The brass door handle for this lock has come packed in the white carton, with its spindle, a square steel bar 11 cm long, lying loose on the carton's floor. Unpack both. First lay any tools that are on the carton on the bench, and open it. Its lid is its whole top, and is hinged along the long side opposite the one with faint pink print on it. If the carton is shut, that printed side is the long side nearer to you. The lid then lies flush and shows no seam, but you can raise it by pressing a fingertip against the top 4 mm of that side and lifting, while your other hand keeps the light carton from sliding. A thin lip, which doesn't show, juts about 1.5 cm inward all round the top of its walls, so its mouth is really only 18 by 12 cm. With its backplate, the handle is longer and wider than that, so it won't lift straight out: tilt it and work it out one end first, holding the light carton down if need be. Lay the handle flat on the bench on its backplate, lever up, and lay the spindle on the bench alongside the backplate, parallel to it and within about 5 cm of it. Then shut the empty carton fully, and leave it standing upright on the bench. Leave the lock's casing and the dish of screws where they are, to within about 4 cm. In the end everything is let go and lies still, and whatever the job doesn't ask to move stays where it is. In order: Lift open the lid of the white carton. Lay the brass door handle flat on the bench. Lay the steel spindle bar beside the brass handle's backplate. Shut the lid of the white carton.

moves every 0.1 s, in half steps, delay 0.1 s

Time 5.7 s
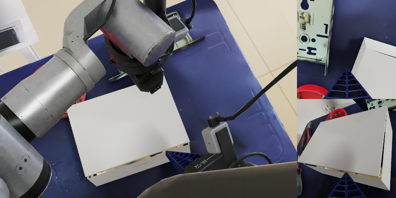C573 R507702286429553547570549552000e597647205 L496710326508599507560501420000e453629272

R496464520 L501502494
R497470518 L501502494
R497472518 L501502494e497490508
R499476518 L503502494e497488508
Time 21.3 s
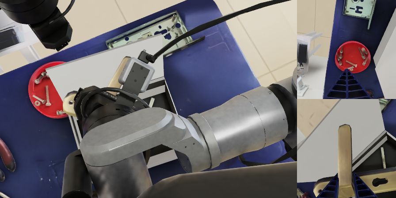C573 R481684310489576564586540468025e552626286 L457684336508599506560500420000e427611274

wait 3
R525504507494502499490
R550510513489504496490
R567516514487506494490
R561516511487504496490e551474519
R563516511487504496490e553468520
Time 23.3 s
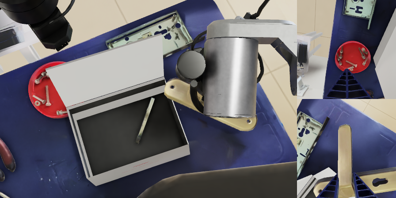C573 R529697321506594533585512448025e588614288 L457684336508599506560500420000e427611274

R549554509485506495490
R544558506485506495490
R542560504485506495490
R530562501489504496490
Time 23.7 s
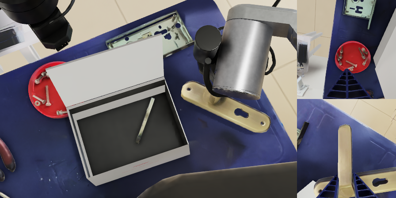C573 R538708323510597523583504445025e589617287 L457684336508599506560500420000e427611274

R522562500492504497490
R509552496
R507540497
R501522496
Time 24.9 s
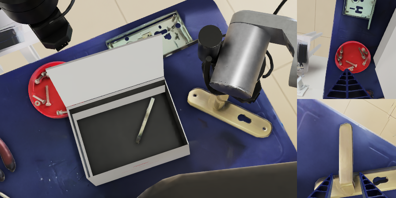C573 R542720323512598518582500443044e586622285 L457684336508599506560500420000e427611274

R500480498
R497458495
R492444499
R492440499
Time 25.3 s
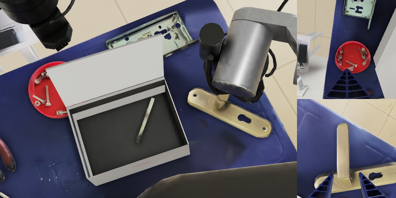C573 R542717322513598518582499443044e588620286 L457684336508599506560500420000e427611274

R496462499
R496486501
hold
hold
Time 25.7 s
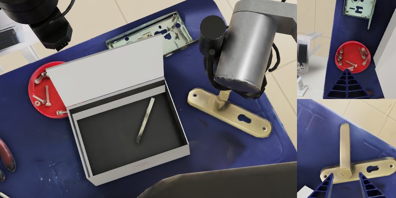C573 R541709322512598518582500443044e589617287 L457684336508599506560500420000e427611274

hold
R477490490502496502483
R455478480504492503483
R438472474505488505490
R438472474505488505500
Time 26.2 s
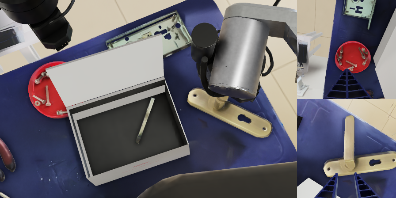C573 R536707319511597520584502445029e588617288 L457684336508599506560500420000e427611274

R438474472506490503500
R438476472508490503500
R436480472507488505500
R436486472505488505500
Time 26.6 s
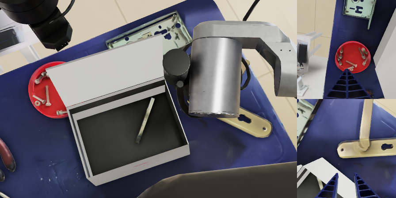C573 R523702314506597525587507451028e582617289 L457684336508599506560500420000e427611274

R434492472506488503500
R436496470506488503500
R461498481504494503500
R468502486504494503500
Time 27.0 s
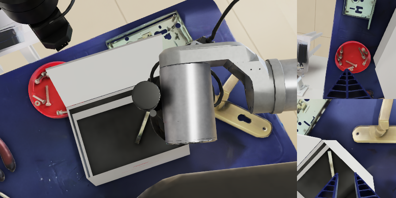C573 R512701309502596528590510458028e575619290 L457684336508599506560500420000e427611274

R464504485504494503500
R459504480504494503500
R477502494
R483502495502496500500
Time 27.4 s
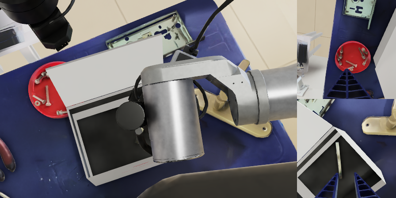C573 R504701305499595530592513462028e570621290 L457684336508599506560500420000e427611274

R481502494
R479502492502496502500
R485500495
R487500496
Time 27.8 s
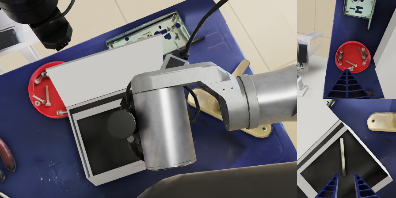C573 R501702304498595531592514464028e567621289 L457684336508599506560500420000e427611274

R485502493
R486502497502498500500
R487500496
R492500499
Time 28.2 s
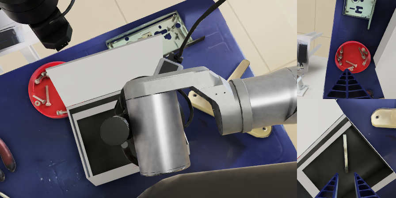C573 R499702302497595531592514465028e565622289 L457684336508599506560500420000e427611274

hold
hold
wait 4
R499526506
R498552512502498500500
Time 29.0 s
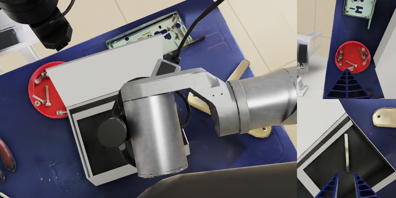C573 R497703302497595532593515465028e564623289 L457684336508599506560500420000e427611274

R504568511
R502568511
R502566513
R502566511
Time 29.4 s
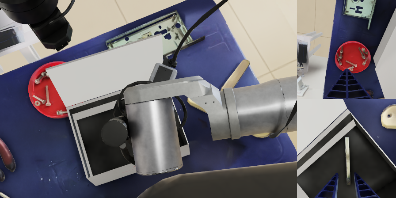C573 R497713305496594533593516466028e563627287 L457684336508599506560500420000e427611274

R504552509
R503540505
R501520504
R502508498
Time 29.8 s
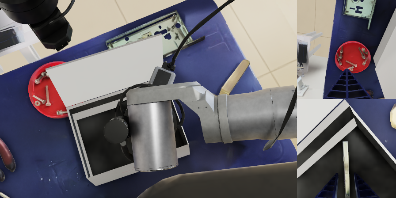C573 R497724307496594533593515466028e561630284 L457684336508599506560500420000e427611274

R500500500500500502472
R500500498500500502472
R502500498500500500485
R500502498500500500493
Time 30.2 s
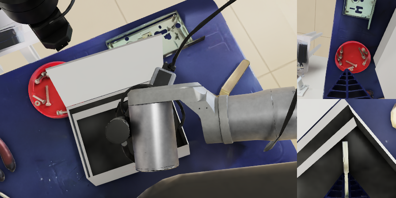C573 R497725307496594533593516466008e561631284 L457684336508599506560500420000e427611274

R500500500500500500493
R500500500500500500493
R501478496
R501456494
R499428496
R499414496
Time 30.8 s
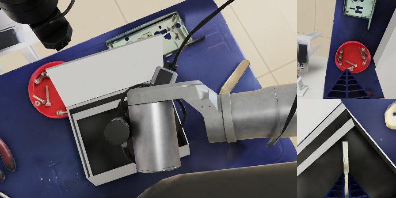C573 R498719306497595532593515466008e562629285 L457684336508599506560500420000e427611274

R498410500
R498414502
R498448502
R496480501
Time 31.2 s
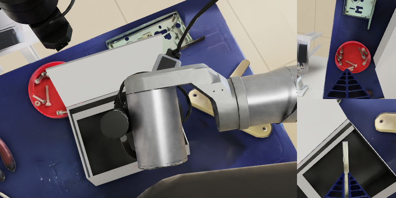C573 R498703305496594533593515466008e565622289 L457684336508599506560500420000e427611274

hold
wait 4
R514498501500486498493
R529494499500474498493
R541492497498468498493
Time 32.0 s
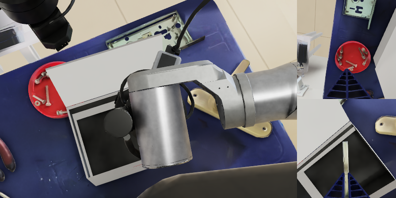C573 R500701306495594533595515472008e568620290 L457684336508599506560500420000e427611274

R544492494499462496493
R545490496501460496493
R544490494501462496493
R545492496501462496493
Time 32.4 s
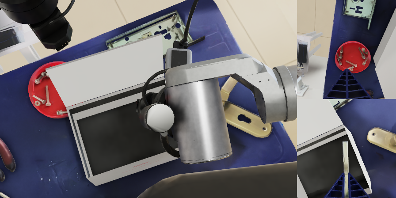C573 R509699305489595530599512499008e579615291 L457684336508599506560500420000e427611274

R544492494499460496493
R543500496501462496493
R539508497500462498493
R538522495501462496493
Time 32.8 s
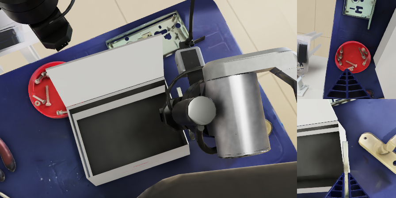C573 R518699304483595526596509527008e589610290 L457684336508599506560500420000e427611274

R535530496503464496493
R534536494503462496493
R538536495503462496493
R537536497503462496493
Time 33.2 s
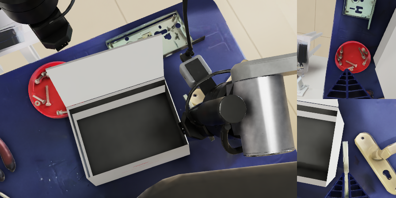C573 R525704303479595523584506553008e596608287 L457684336508599506560500420000e427611274

R537536499501462496493
R537538499501464496493
R539538499503464496493
R537536499503464496493
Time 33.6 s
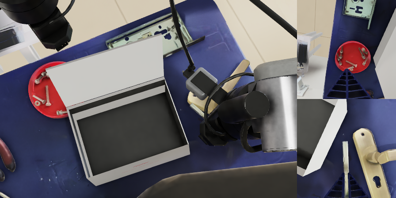C573 R531711303475595518566504575008e600606285 L457684336508599506560500420000e427611274

R537536497503464494493
R531544499503472496493
R522550500502480498493
R513546498500490498493
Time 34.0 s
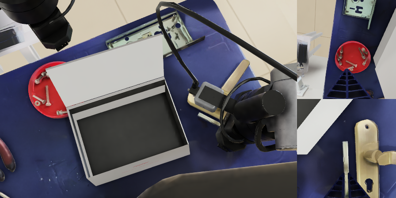C573 R537718303473595514548501588008e602606284 L457684336508599506560500420000e427611274

R504538499
R500522502
R500510500e503514492
R498502500500500500514e505510493
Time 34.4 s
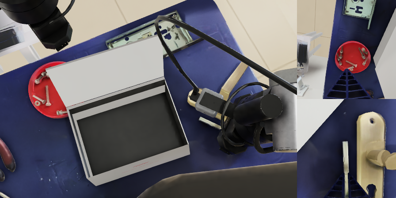C573 R539725303474596513545500589008e601610284 L457684336508599506560500420000e427611274

R500502498500500500514
R502502500500500500511
hold
hold
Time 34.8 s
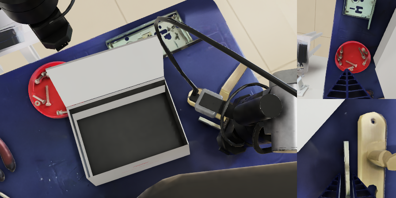C573 R539725302474596513544500590020e601611283 L457684336508599506560500420000e427611274

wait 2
R502478498
R505458497
R502444498
R503442496
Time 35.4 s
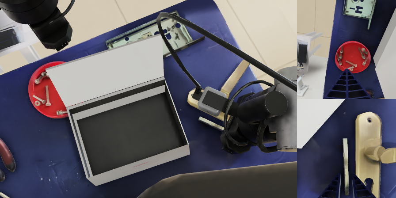C573 R540720302474596513545500589020e603608283 L457684336508599506560500420000e427611274

R500462498
R498486500
hold
hold
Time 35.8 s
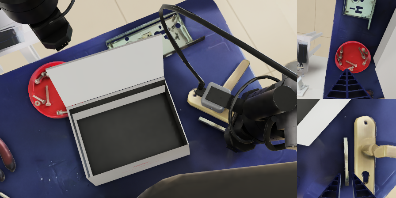C573 R540714302474596513544500590020e606603283 L457684336508599506560500420000e427611274

hold
R504476499500500500539 L523496498498498489500
R511452498500500500539 L547490496496496479500
R526442501500500500526 L560488497495496473500
R538444503500498500507 L562488495495498471500
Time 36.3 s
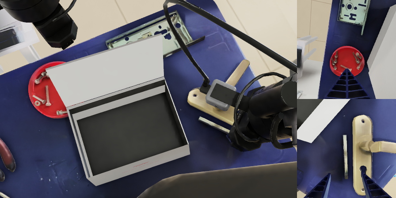C573 R543708301474596512545501589056e608599281 L462683336517598504561493421000e428611274

R532460504 L543492496498498479500
R530462501 L546490494498498477500
R537456499 L561484491497498471500
R526470503 L554478473498498479500
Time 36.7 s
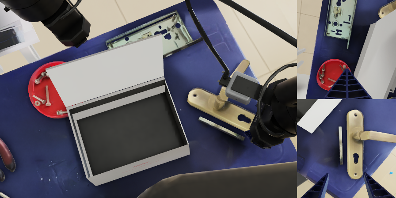C573 R550699302474596512544501590059e614591277 L472681335535594503560480423000e427613273

R504490501 L539474454498500489500
L527476442
L524482437
L524490433
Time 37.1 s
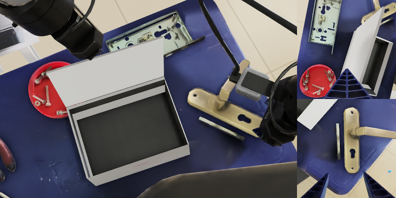C573 R552697302474596512544500590059e616588275 L480676326541591502559475424000e422616270

L524494433
L524502435
L524508437
L521518439e487530471
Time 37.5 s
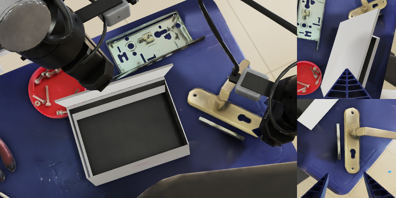C573 R552697302474596512544500590059e616588275 L485675313541591502559474424000e416619264

L521526439e491534470
L523532441
L524536443
L520544447
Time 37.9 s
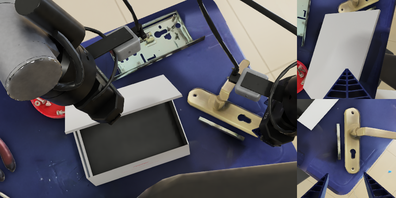C573 R552697302474596512544500590059e616588275 L488681301541591502559475423000e414625258

L517548450
L516554458
L515556462
L511534475
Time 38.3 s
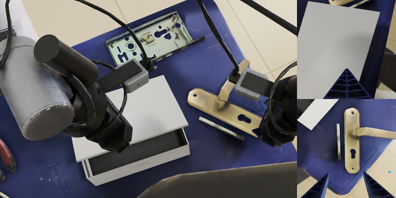C573 R552697302474596512544500590059e616588275 L491691293541591502559475423000e413630253

L507530483
L508534489
L507540485
L506524491
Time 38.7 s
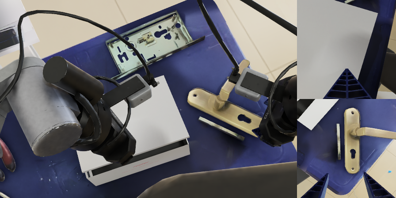C573 R552697302474596512544500590059e616588275 L492698289541591502559475423000e414633250

L503518494
L505518497
L503520494e508516489
L503516496e508516489
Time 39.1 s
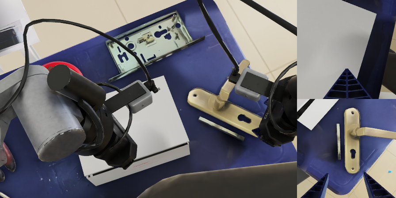C573 R552697302474596512544500590059e616588275 L493702288541591502559475423000e414635248

L502512498
L502510500
L502510498
L502512498
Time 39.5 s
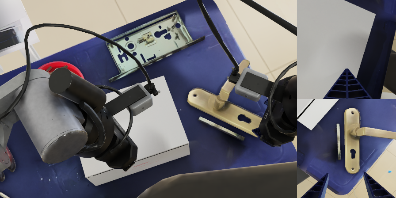C573 R552697302474596512544500590059e616588275 L493704288541591502559475423000e415637247

L502512498
L504508499
L502506498
L502506498
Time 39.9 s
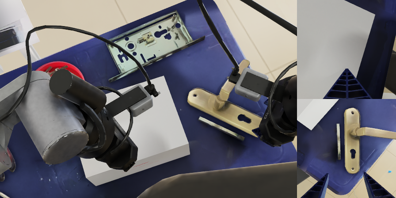C573 R552697302474596512544500590059e616588275 L493705288542591502559475423000e415637247

L502506498
L500506498
L500504498
L500504498
L500506498
L500506498
L500506498
L500506498
L500506498
L500504498
L498482498500498502540
L494462497500498502540
L491444503502502500540
L493446503502502498530
L495454503502500498517
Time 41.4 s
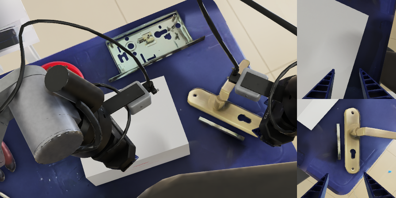C573 R552697302474596512544500590059e616588275 L492699287541591501559475423044e414635247

L496466501500500500506
L496472501
L498476502
L498480502
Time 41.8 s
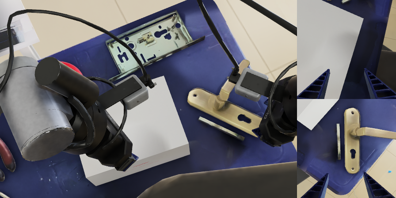C573 R552697302474596512544500590059e616588275 L491692287541591502559475423060e412632249

L498484502
L498486502
L498486502
L498486502
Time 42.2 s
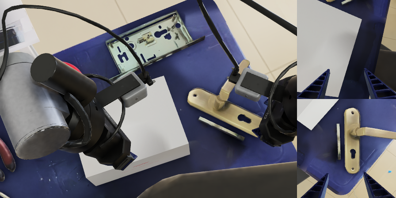C573 R552697302474596512544500590059e616588275 L490689287541591502559475423060e411631249

L500486500
L500490500
L500494502
hold
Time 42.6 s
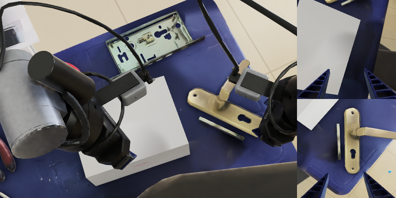C573 R552697302474596512544500590059e616588275 L490687287541591502559475423060e411630250

hold
hold
hold
hold
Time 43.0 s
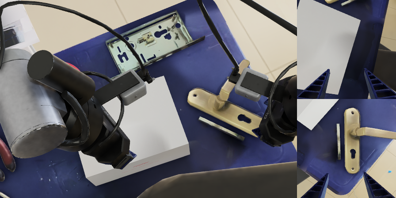C573 R552697302474596512544500590059e616588275 L490686288541591502559475423060e411630250

hold
hold
hold
hold
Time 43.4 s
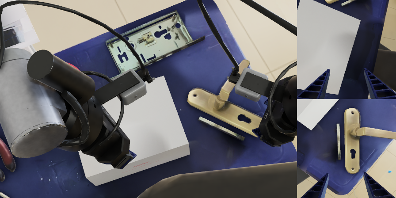C573 R552697302474596512544500590059e616588275 L490686288541591502559475423060e411630250

hold
hold
hold
hold
